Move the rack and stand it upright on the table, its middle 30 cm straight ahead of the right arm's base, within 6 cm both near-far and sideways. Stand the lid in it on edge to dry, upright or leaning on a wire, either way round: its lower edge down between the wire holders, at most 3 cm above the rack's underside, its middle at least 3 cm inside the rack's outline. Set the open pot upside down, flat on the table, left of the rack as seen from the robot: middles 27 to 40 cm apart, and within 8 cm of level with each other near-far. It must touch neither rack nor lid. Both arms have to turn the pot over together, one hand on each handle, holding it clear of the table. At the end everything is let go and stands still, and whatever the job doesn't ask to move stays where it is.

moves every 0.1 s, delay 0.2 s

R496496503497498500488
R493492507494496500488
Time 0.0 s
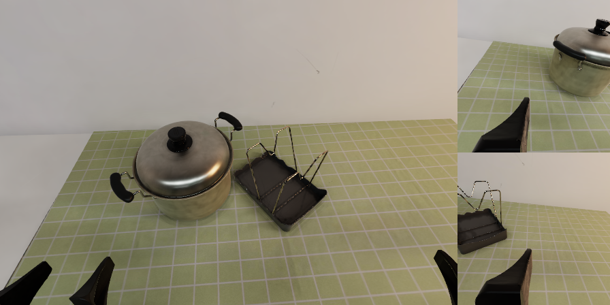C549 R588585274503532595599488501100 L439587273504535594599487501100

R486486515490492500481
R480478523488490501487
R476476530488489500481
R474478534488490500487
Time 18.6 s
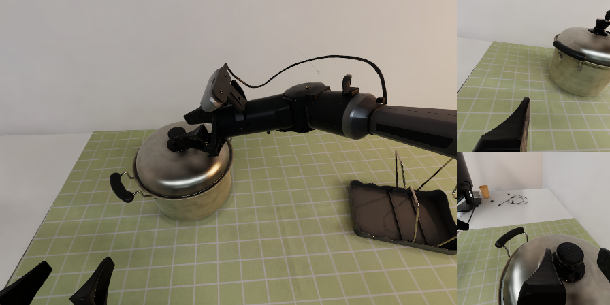C549 R474572328406532515515500599056 L439587273504535594599487501100

R493506502
R492507502
R493507501
R493507501
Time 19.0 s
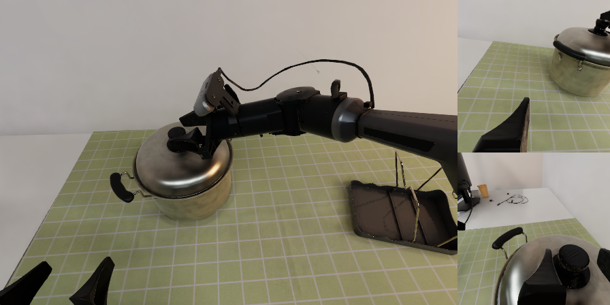C549 R471573329406532515515499599056 L439587273504535594599487501100

R493505502
R495504501499500500460
R498504501499500500460
R500504500499500499460
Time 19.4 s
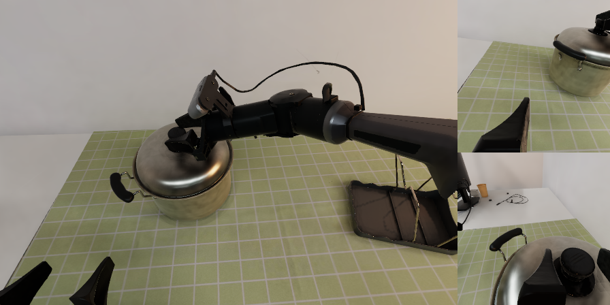C549 R469574329406531515515498599049 L439587273504535594599487501100

R500504500498500499464
R500504500498500499464
R500504500499500499464
R500504500
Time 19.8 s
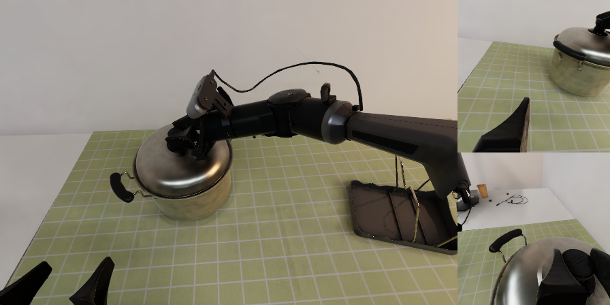C549 R469574329406531515515499599036 L439587273504535594599487501100

R500504500
R500504500
R500504500
R500504500
R501503500
R500503500
R500503500
R500503500
R501503500
R501503500
R500503500
R500502500
R500502500
R500502500
R500502500
hold
R500488500
R500475499
R507463499500501498490
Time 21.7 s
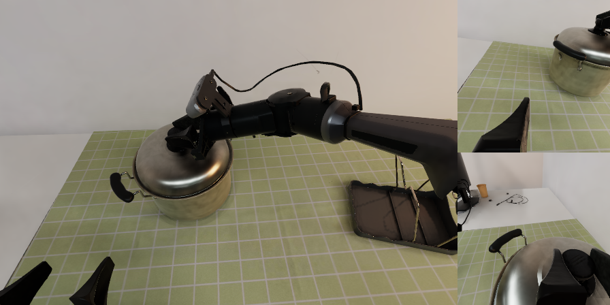C549 R469574329406532515515499599036 L439587273504535594599487501100

R514453498502502497490
R518445497504502496490
R527443496507502494490
R537443496509503492490
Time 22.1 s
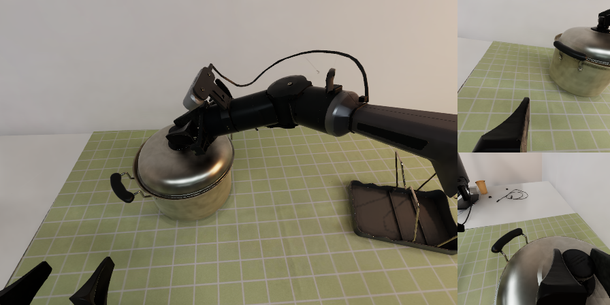C549 R471572329409539514517502599036 L439587273504535594599487501100

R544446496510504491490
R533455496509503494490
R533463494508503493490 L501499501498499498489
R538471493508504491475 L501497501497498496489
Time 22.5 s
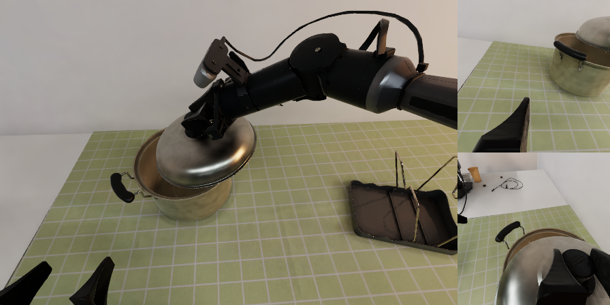C549 R481562328415549519520496598030 L439587273504535594599487501100

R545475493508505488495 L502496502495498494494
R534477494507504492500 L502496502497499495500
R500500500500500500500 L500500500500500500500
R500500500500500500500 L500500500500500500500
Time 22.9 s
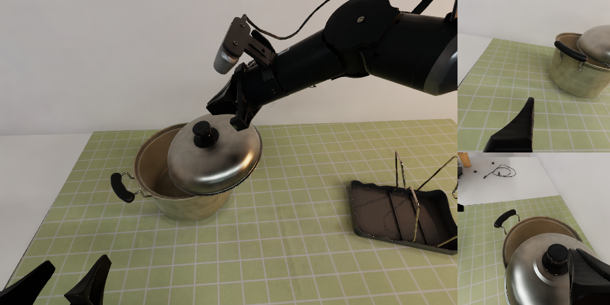C549 R493557327423559526524488596000 L439587273504538593598483503090

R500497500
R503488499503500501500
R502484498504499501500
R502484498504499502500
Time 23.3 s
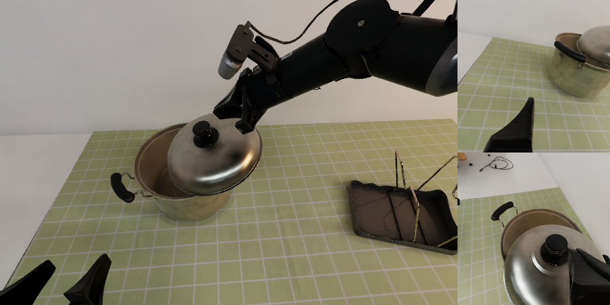C549 R493561328425561525525492596000 L439587273504538593598483503090

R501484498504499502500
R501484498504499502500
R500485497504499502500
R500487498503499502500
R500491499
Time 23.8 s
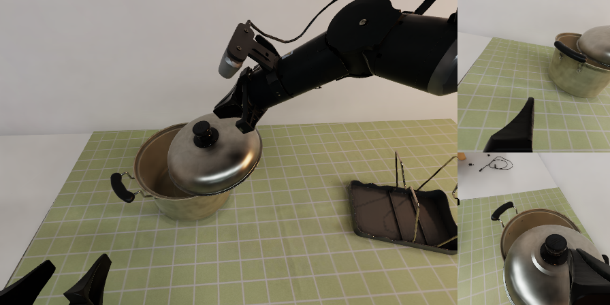C549 R494559327424560526525490596000 L439587273504538593598483503090

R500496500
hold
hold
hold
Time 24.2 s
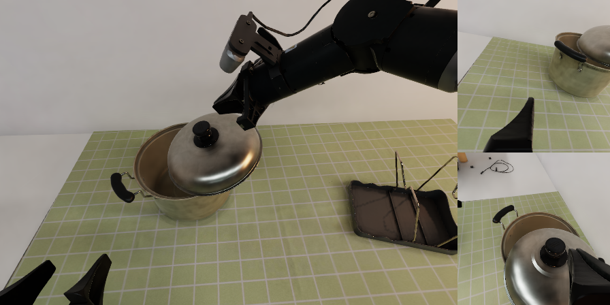C549 R493558327423559526524489596000 L439587273504538592598483503090

hold
R498505499500499502540
R496509498501499503540
R496513498500499504540
R497511500500500503535
R497509500500500503522
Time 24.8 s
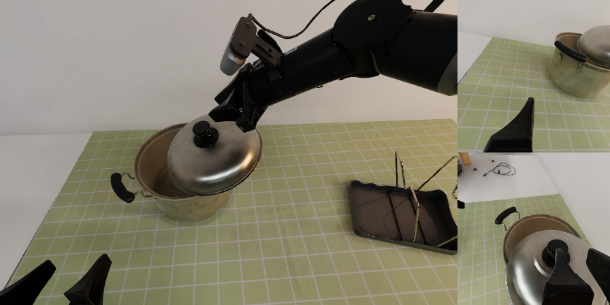C549 R493558326422557525523489597037 L439587273504538592598483503090

R498510501500500502509
R498512500500500502500
R498513500500500502500
R498514501500500503500
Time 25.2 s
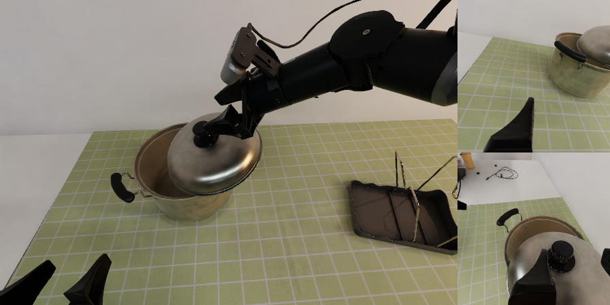C549 R491560325419554524522490597065 L439587273504538592598483503090

R499511501
R500509502
R501508502
R501507502
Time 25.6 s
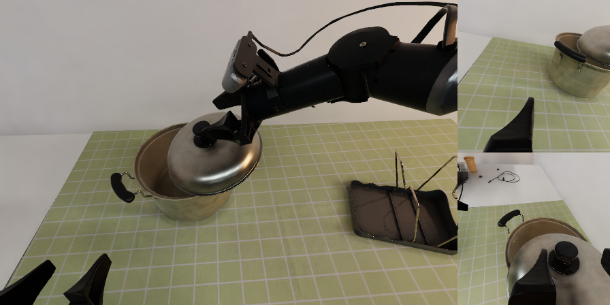C549 R490562325417550524521489597065 L439587273504538592598483503090

R501508502
R501508502
R501507502
R500505502
